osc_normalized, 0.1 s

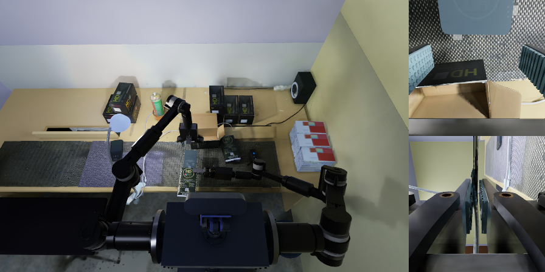R 383 93 136, 9 100 -1, 0 -1 -100, 6. L 535 123 160, 0 -1 -100, 5 100 -1, 82. Camera -106 18 1300, 53 2 -85, 1 -100 -2

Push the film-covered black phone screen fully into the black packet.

[0.000, 0.000, 0.000, 0.000, 0.000, 0.000, 0.89, 0.007, 0.001, 0.000, 0.000, 0.000, 0.000, -1.00]
